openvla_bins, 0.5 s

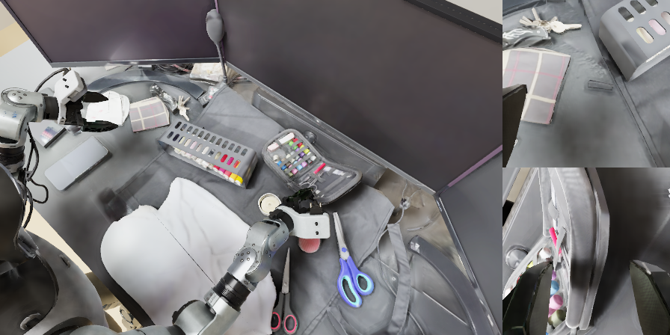R 133 73 726, 64 -35 69, 12 92 36, 41. L -333 -128 748, 73 -4 68, 44 79 -42, 82. Camera 781, -1 -46 -89

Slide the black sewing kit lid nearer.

128 128 128 128 128 128 0 128 128 128 128 128 128 255
